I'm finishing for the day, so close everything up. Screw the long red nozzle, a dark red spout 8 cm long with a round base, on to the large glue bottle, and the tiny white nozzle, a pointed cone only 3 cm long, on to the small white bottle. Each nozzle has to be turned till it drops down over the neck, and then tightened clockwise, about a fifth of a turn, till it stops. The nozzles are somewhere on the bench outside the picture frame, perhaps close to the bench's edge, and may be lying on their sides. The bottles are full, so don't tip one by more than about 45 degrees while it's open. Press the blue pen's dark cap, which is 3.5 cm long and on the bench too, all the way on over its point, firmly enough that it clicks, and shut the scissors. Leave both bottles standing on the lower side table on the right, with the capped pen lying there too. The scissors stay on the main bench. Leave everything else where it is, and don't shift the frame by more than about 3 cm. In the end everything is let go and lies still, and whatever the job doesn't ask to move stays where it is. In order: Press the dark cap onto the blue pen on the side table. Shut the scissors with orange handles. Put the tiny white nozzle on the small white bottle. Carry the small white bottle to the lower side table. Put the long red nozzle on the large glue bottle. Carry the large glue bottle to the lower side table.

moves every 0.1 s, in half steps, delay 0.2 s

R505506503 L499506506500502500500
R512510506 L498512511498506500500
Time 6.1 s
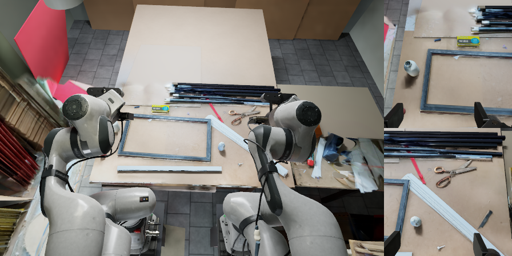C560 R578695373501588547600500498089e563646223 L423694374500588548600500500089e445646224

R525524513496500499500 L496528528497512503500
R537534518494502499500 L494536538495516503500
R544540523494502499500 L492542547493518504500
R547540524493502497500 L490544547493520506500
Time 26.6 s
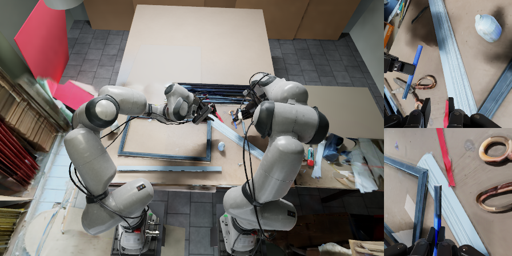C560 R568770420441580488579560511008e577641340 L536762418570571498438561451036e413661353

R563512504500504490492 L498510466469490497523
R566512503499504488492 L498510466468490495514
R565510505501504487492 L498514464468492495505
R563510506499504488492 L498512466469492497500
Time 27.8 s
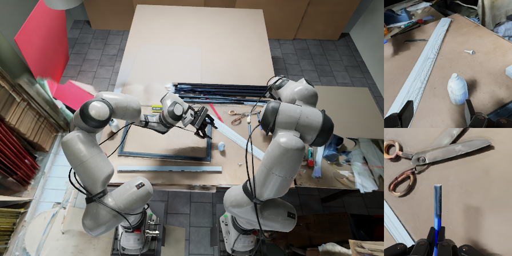C560 R609776422462592493592539503008e584646342 L535770396579553469456513411068e405671354

R565510505500504490492 L497508480481494498500
R566510503499504488492 L499504486487496499500e490512500
R564510504499504488492 L501502494
R563510506499504488492
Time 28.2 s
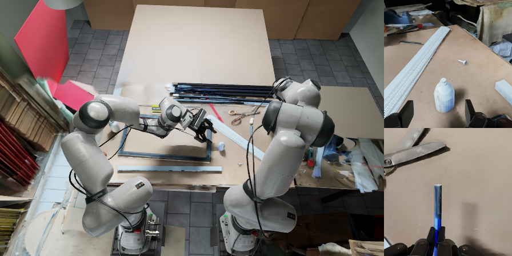C560 R623778423469595495595531500008e586649343 L535771391581547465460500408068e403674355

R564510504499504488492
R567510505499504488492
R564508504500504490492
R567508505500504490492
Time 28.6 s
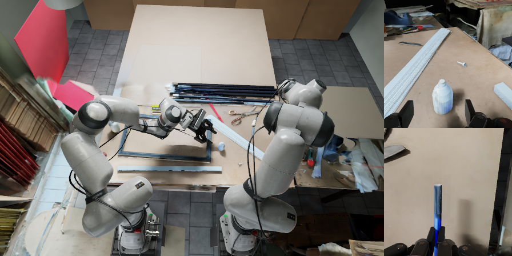C560 R636780424477597496597523496008e589652345 L535771391581547465461500408068e402675355

R567506505499504488492
R564506504499504488492
R563502506499504488492
R567502505499504488492
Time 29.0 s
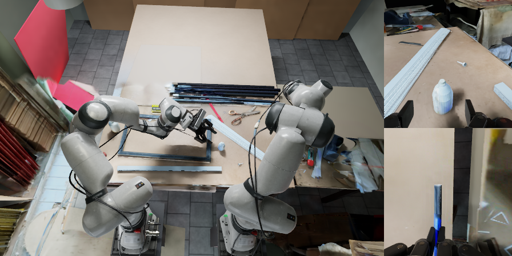C560 R650781424485599497599515493008e592656347 L535771391581547465461500408068e402675355

R567504505499504488492
R563508504499504488492
R561516504500504490492
R558522503500504490492
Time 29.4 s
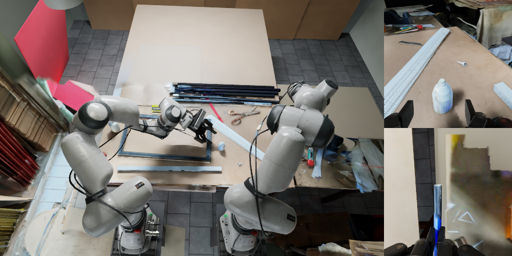C560 R664782425493600498599506490008e595661348 L535771391581547465460500408068e402675355

R544534504500502492492
R528540504499500494492
R513530505
R509524504
